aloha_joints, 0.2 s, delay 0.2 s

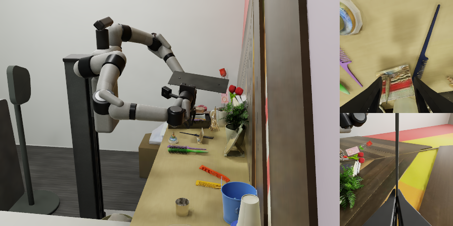R joints -14 64 -8 -98 -16 -76 4, 428 -197 395, 22 95 22, 8 -24 97, 2. L joints -69 41 -93 -90 -69 -34 -29, 402 141 79, 19 -4 -98, 28 96 1, 44. Camera 497 -1751 841, -10 93 -34, 99 11 0
[-1.211, 0.707, -1.625, -1.568, -1.210, -0.595, -0.514, 0.49, -0.244, 1.122, -0.134, -1.706, -0.275, -1.328, 0.071, 0.03]

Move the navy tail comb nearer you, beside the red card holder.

[-1.198, 0.692, -1.597, -1.450, -1.324, -0.663, -0.365, 0.51, -0.244, 1.122, -0.134, -1.706, -0.275, -1.328, 0.071, 0.00]
